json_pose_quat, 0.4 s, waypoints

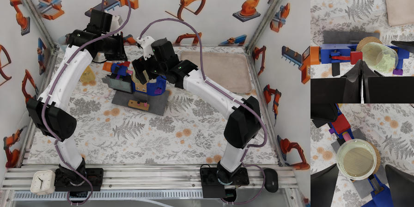R 389 32 245, 61 58 -54, 69 -72 0, 81. L 414 111 292, 57 -39 -72, -21 -92 34, 0. Camera -172 7 954, 49 -2 -87, -1 -100 2
{"right": {"position": [0.389, 0.032, 0.245], "rotation": [0.178, -0.816, -0.326, -0.444], "gripper": 0.081}, "left": {"position": [0.414, 0.111, 0.292], "rotation": [0.197, 0.926, -0.043, 0.319], "gripper": 0.000}}

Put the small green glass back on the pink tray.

{"right": {"position": [0.397, 0.042, 0.254], "rotation": [0.187, -0.805, -0.324, -0.461], "gripper": 0.080}}
